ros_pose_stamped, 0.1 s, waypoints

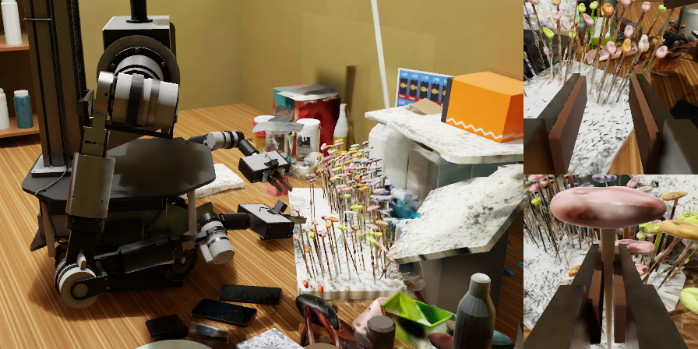R 407 -245 232, 87 43 -22, 44 -90 -2, 4. L 405 -13 235, 40 -87 -29, -91 -42 0, 23. Camera 86 -1769 930, 13 93 -34, 99 -14 0
right_pose: {position: {x: 0.4073, y: -0.2449, z: 0.2318}, orientation: {x: -0.764, y: -0.169, z: -0.605, w: 0.148}}
right_gripper: {position: 0.0039}
left_pose: {position: {x: 0.4053, y: -0.0134, z: 0.2347}, orientation: {x: 0.678, y: -0.431, z: 0.502, w: 0.320}}
left_gripper: {position: 0.0227}

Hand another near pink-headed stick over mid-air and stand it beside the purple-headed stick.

right_pose: {position: {x: 0.3644, y: -0.2410, z: 0.2394}, orientation: {x: -0.741, y: -0.221, z: -0.607, w: 0.183}}
right_gripper: {position: 0.0022}
left_pose: {position: {x: 0.4054, y: -0.0135, z: 0.2349}, orientation: {x: 0.677, y: -0.432, z: 0.502, w: 0.320}}
left_gripper: {position: 0.0219}
